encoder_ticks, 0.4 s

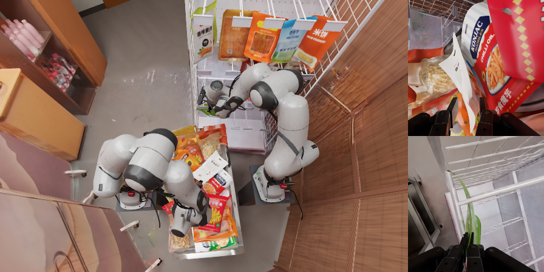R joints 22 33 6 -124 -36 167 -7, 518 -85 119, 24 4 -97, 90 -37 21, 4. L joints -91 34 -26 -143 88 112 -92, -23 12 90, 73 -33 -60, -59 13 -80, 33. Camera -244 9 1275, 42 -3 -91, -5 -100 1
2304,2418,2122,642,1637,3948,1967,4,1014,2437,1749,420,3052,3325,1006,33

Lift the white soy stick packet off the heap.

2304,2419,2122,643,1637,3948,1967,0,1014,2455,1773,428,3093,3327,981,32
